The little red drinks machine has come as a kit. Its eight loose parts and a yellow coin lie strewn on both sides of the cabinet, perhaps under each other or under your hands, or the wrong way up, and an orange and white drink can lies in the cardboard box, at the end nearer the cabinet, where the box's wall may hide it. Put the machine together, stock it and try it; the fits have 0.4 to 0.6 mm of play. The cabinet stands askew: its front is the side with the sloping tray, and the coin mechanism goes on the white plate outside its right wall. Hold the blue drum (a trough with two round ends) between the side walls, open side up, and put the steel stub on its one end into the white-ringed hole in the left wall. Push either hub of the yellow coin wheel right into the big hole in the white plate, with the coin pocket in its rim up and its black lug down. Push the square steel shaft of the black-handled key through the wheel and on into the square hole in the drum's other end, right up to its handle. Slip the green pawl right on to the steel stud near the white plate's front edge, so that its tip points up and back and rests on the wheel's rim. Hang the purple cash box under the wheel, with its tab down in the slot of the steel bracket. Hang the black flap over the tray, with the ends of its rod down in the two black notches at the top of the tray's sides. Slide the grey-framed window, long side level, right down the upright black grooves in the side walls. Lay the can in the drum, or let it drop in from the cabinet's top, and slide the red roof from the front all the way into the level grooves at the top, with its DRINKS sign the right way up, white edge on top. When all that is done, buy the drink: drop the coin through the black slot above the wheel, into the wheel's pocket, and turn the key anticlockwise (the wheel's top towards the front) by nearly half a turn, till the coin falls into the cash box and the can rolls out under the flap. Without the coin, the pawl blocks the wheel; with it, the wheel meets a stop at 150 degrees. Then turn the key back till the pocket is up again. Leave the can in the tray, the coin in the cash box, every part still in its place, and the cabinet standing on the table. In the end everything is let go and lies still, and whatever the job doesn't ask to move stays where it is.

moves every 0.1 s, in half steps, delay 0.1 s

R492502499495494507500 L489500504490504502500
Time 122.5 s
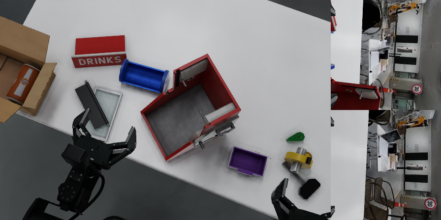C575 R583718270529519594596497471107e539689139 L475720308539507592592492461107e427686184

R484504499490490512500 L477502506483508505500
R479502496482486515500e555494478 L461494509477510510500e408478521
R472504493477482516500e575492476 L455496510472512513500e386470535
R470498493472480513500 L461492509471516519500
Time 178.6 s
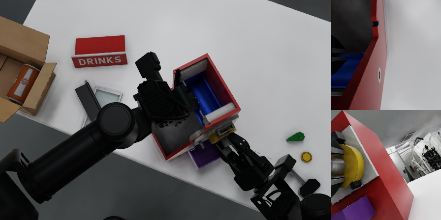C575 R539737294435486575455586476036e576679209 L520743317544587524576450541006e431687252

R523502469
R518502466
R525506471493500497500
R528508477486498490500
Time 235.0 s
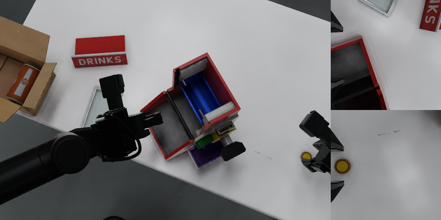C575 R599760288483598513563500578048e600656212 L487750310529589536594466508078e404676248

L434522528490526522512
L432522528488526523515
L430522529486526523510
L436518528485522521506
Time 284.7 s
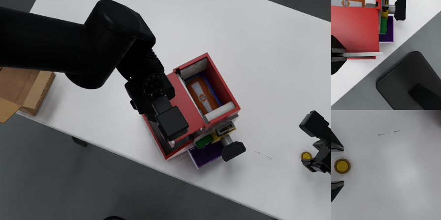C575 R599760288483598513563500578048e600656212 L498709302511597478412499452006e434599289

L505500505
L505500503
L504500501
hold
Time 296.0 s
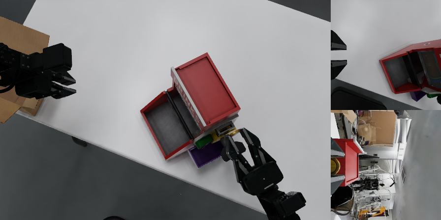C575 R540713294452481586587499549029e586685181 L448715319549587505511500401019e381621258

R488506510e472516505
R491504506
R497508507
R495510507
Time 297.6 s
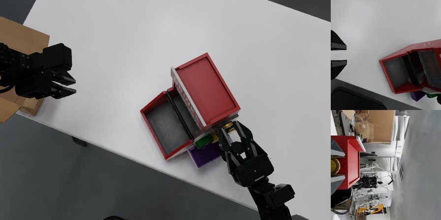C575 R538716298454479586588500547029e579688185 L448715319549587505511500401019e381621258

R500512498
R500510498
R500508498
R500506498
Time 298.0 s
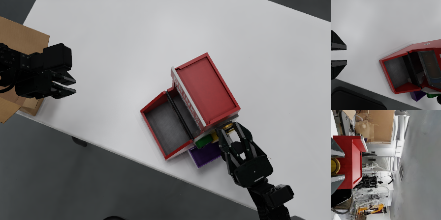C575 R538717298454479586588500547029e577689186 L448715319549587505511500401019e381621258

R498506500
R498506500
R498504500
R498504500
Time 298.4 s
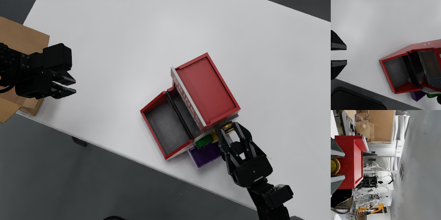C575 R538718298454479586588500547029e576689186 L448715319549587505511500401019e381621258

R498504500
R498506498
R498504498
hold
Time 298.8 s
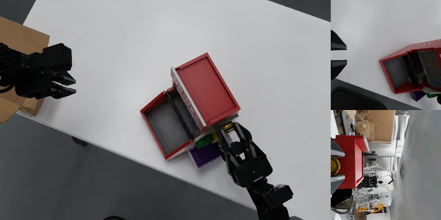C575 R538718298454479586588500547029e576689187 L448715319549587505511500401019e381621258

hold
hold
R498502500498500500514
R500502500500500500514
R502500500500500500511
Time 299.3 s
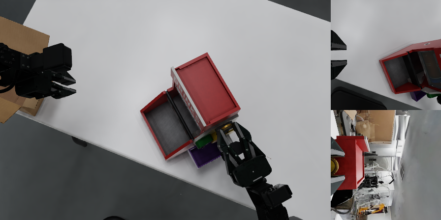C575 R538719298454480587588501547035e576689186 L448715319549587505511500401019e381621258

hold
hold
hold
hold
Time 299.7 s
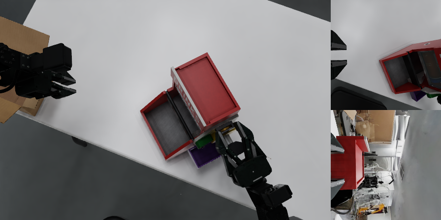C575 R538719298454480587588501547041e577689186 L448715319549587505511500401019e381621258

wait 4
R504492491
R509484482
R512482476
R510482474498500502500
R513492479490500512500
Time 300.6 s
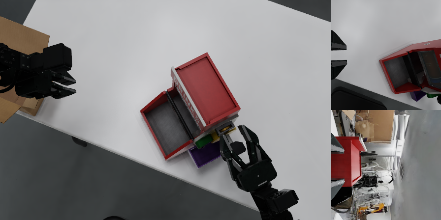C575 R540715294455480587589501546041e581687182 L448715319549587505511500401019e381621258

R516504485483502519500
R518512485480502522500
R523518482476500527500
R527522479477498529500
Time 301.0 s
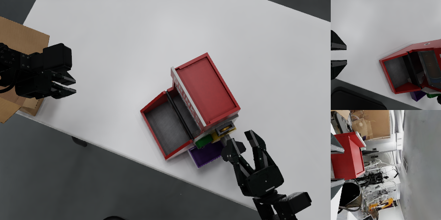C575 R545717292459485590588520543041e585686176 L448715319549587505511500401019e381621258

R527524479476500527500
R525524479476500527496
R524524477477498529500
R524524477477496531495
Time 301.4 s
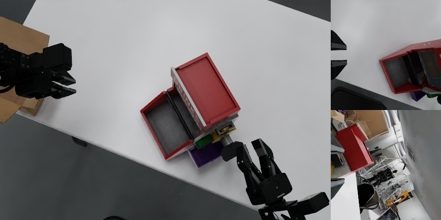C575 R550722288462493592581545537040e589683171 L448715319549587505511500401019e381621258

R520524478479496530500
R513522479481498530500e504496475
R506524479481496530500e502498477
R500524480481496532500
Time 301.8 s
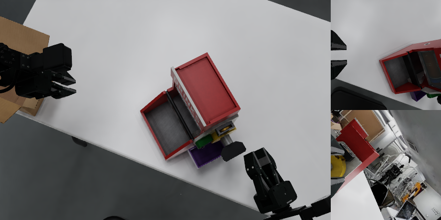C575 R554727284460499592568567530037e592681167 L448715319549587505511500401019e381621258

R497524484481496532500
R489522486483496531500
R488522488483496531500
R486520488485496531500
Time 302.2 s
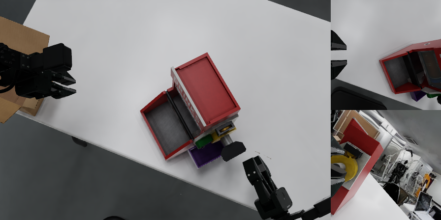C575 R552733280457502590546586520037e592681165 L448715319549587505511500401019e381621258

R488516492487496527500
R491512496489498520500
R491508497493498518500
R490508500493498519500
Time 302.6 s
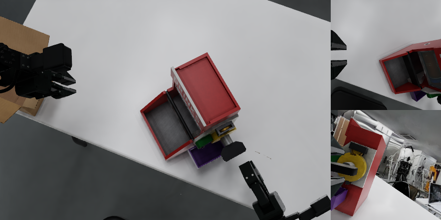C575 R550736279455502589532594514037e592681165 L448715319549587505511500401019e381621258

R490508500492498522500
R494502503496500513500
R497502505496500513500
R495502505493498519500
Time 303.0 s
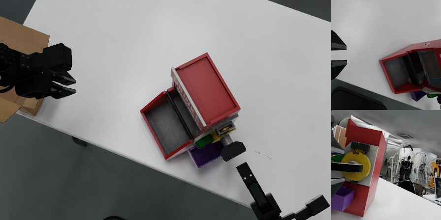C575 R548737278454501589519598509037e591682166 L448715319549587505511500401019e381621258

R497500505496498511500
R501498504
hold
hold
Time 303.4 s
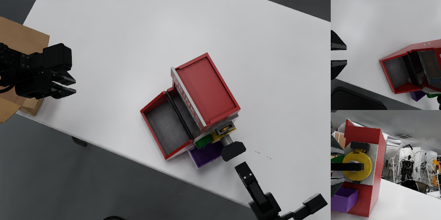C575 R548737279453500588514599507037e590683167 L448715319549587505511500401019e381621258

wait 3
R491500518500502502500
R485500531499502504500
R487498527
R491498520
R491502518
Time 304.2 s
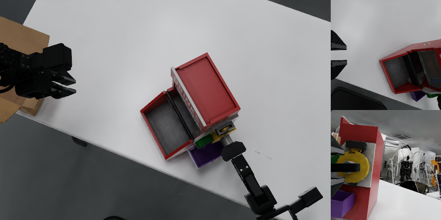C575 R546737283454500589512599507037e589684169 L448715319549587505511500401019e381621258

R489500520
R489500516
R492500512
R492502510
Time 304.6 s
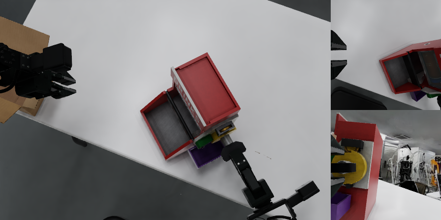C575 R544737287454500589512599507037e587685172 L448715319549587505511500401019e381621258

R492502512
R492502510
R497502505498498502482
R498502500498498502482
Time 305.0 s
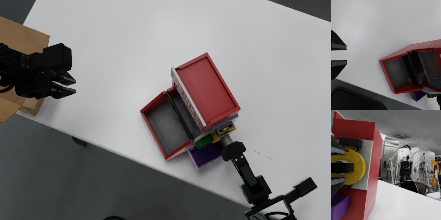C575 R543737289454500589511599506031e586685174 L448715319549587505511500401019e381621258

R500500500500500500488
hold
hold
hold
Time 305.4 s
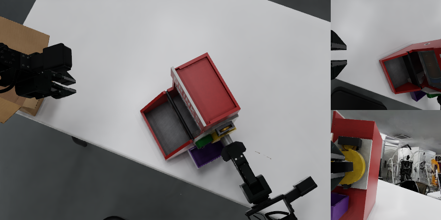C575 R543737289454500589511599506020e586685174 L448715319549587505511500401019e381621258

hold
R498500498500500500487
R498500498500500500487
R500500498500500500492
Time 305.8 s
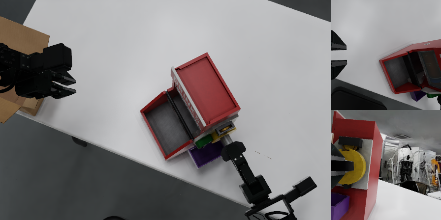C575 R543738289454500589511599506014e586685174 L448715319549587505511500401019e381621258

R500500500500500500494
R500500500500500500494
R500500500500500500494
R498500502
R496500503
R496500503497500507490
R498500502494500513490
R498498502493498516490
R498498502491498516490
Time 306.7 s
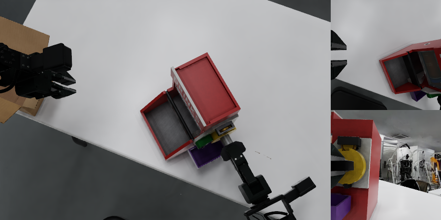C575 R543738289454500589505600503014e586685174 L448715319549587505511500401019e381621258

R498498502493500516490
R498498502494500513490
R498500502497500507490
hold
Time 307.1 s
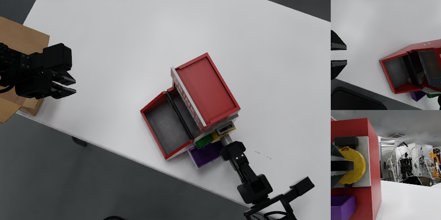C575 R543738289454500589496600498014e586685174 L448715319549587505511500401019e381621258

hold
hold
R498498502507500484490
R498498500517500469490
R498498500521500460490
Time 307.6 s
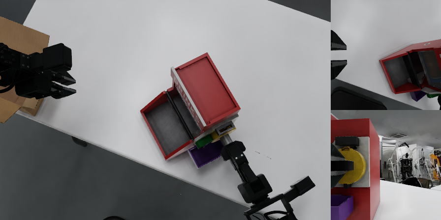C575 R543738289454500589504600502014e586685174 L448715319549587505511500401019e381621258

R498500500523500457490
R498500500526500453490
R498500500527500448490
R498500500527500446490
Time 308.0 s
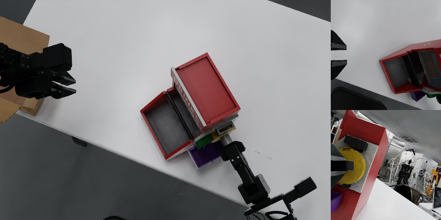C575 R543737289454500589541588522014e585686174 L448715319549587505511500401019e381621258

R500500500529500444490
R500500500530500442490
R500502500532500441490e479512508
R500502502534500439490e478512512
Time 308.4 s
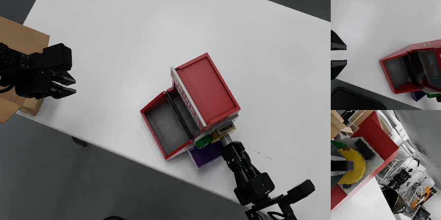C575 R543737289453500588573556539014e583687176 L448715319549587505511500401019e381621258

R500502502534502439490
R500502502533502437490
R500502502531500437490
R502502502532500439490
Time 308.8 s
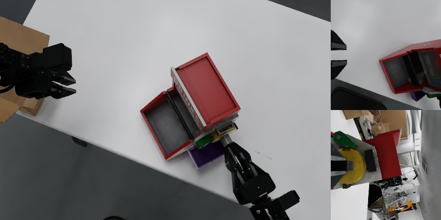C575 R542737289454500589588507546014e580688180 L448715319549587505511500401019e381621258

R502502502532500439490
R502502502530500440490
R503500504530500442490
R503500504529500444490e515490503
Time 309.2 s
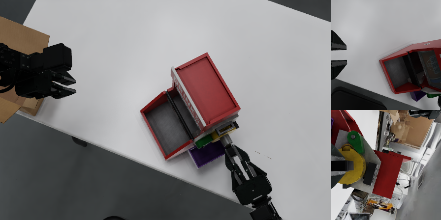C575 R542737289454499589583464543014e581687183 L448715319549587505511500401019e381621258

R503500504527500446490
R503500504526500451490
R502500502524500453490
R502500502523500457490
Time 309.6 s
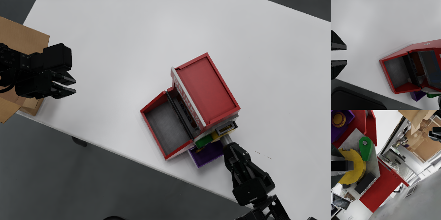C575 R542737289453499588558425531014e586685183 L448715319549587505511500401019e381621258

R502498502519500460490
R502498502510500478490
R502500502503502495490
hold
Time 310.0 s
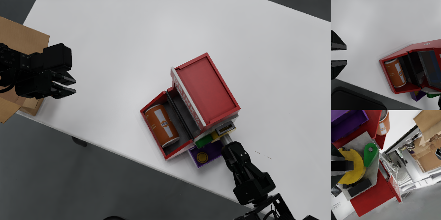C575 R542737289453500588545414524014e588684181 L448715319549587505511500401019e381621258

hold
hold
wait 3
R502500502491500516490
R502500502483500531490
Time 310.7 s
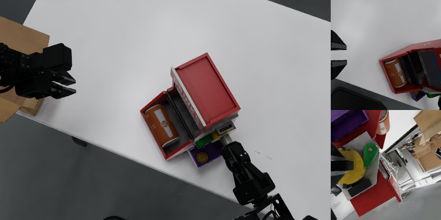C575 R542737289453500588549417526014e587684182 L448715319549587505511500401019e381621258

R502500502479500540490
R502500502477500543490
R502500502476500547490
R502500500475500551490
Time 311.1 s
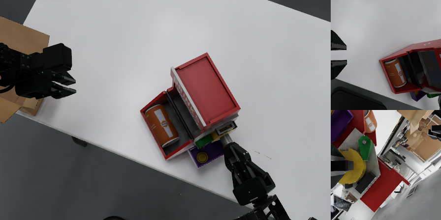C575 R542737289453500588569438537014e584686183 L448715319549587505511500401019e381621258

R500502500471500554490
R500502500469500556490
R500502500470502558490
R500502500468502559490
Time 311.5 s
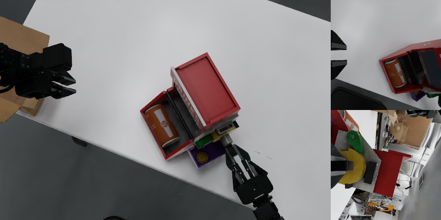C575 R543737289453499588587485547014e580688182 L448715319549587505511500401019e381621258

R500500500468500561490
R500500500467500563490
R500500500467500563490
R500500498467500563490e503500469
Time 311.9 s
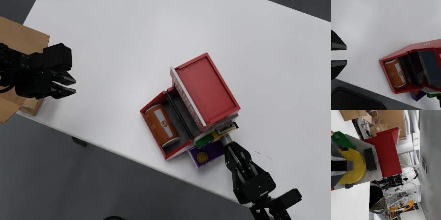C575 R543737289453499588582536544014e580689177 L448715319549587505511500401019e381621258

R500500498466500561490e503500471
R500500498466500561490
R500498498468500559490
R500498498469500556490
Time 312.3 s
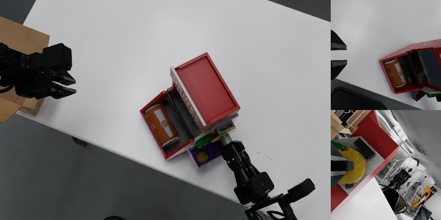C575 R543737289453500588556577530014e581688173 L448715319549587505511500401019e381621258

R500500498471500554490
R500500498473500552490
R500498498476500547490
R500498498478500545490
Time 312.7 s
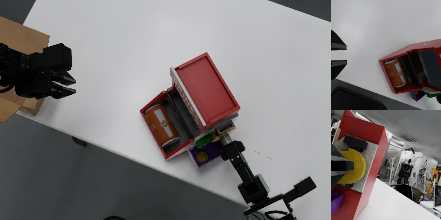C575 R542737289454500589526596514014e582688172 L448715319549587505511500401019e381621258

R500498498479498542490
R500500500480498538490
R500500500487500521490
R500498500497500505490e493504495
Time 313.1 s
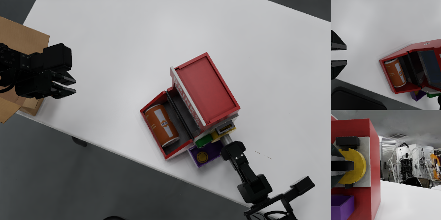C575 R543738289454500589498600499014e583687172 L448715319549587505511500401019e381621258

hold
hold
hold
hold
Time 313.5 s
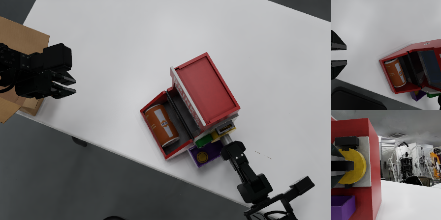C575 R543737289454500589497600498014e582688172 L448715319549587505511500401019e381621258

R500500500500500500519
R500500500500500500519
R500500500500500500516
R500500500500500500505
hold
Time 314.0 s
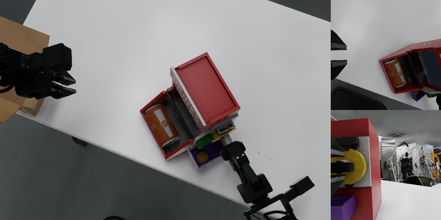C575 R542737289453500589497600498031e582688171 L448715319549587505511500401019e381621258

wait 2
R506500489
R512500476
R522504462
R526504455
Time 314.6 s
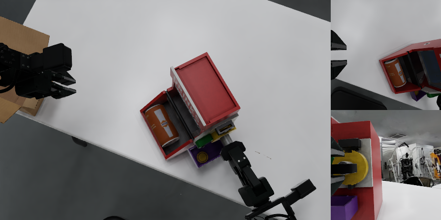C575 R544737285453500588497600499032e584687168 L448715319549587505511500401019e381621258

R530504450
R526502455
R524504461
R519502468
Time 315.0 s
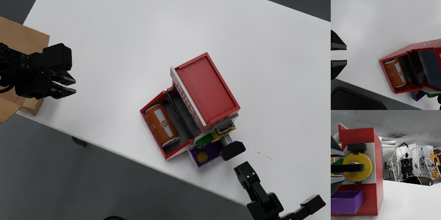C575 R548737277453500588497600499032e587684163 L448715319549587505511500401019e381621258

R515502473
R513502479
R511502484
R511502484
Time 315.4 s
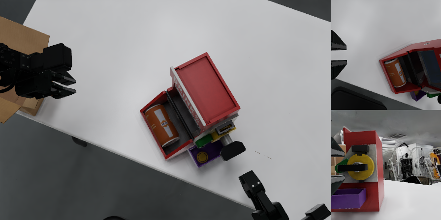C575 R551737272453500588497600498032e589682159 L448715319549587505511500401019e381621258

R511500484
R510502486
R510502486
R506502491
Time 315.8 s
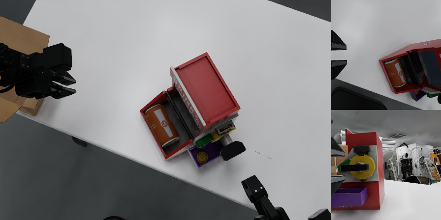C575 R552737270453500588497600499032e590682158 L448715319549587505511500401019e381621258

R506500497
R504500499
R504500499
R504502499
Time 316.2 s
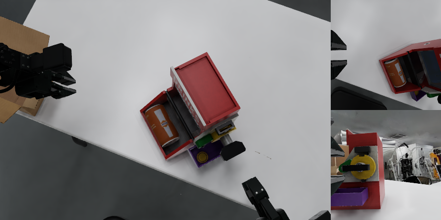C575 R552737269453500588497600498032e590681157 L448715319549587505511500401019e381621258

R504502499
R504502499
R504502499
hold
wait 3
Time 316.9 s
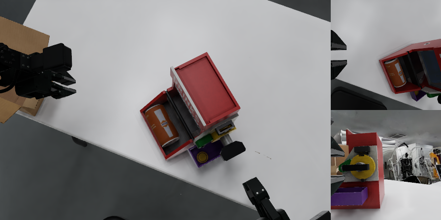C575 R553737269453500588497600498032e590681157 L448715319549587505511500401019e381621258

hold
hold
hold
hold
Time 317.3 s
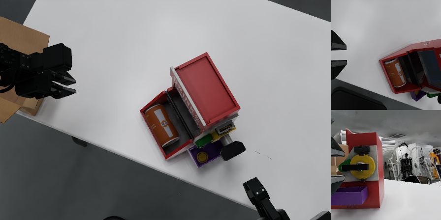C575 R553737269453500588497600498032e590681157 L448715319549587505511500401019e381621258

hold
hold
hold
hold
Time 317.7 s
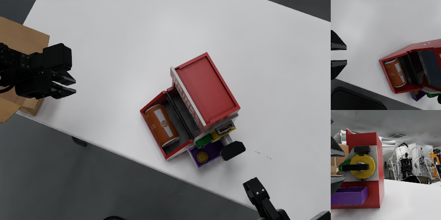C575 R553737269453500588497600498032e590681157 L448715319549587505511500401019e381621258

done
